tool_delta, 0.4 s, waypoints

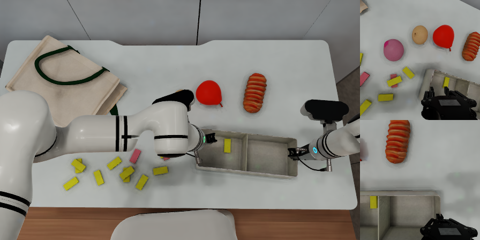R 336 777 122, 0 100 0, 99 0 -11, 2. L 57 731 158, 24 96 16, 94 -27 21, 32. Camera 841, -1 96 30, 100 1 0

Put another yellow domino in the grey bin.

R500500499500500501498 L518462502509500478501
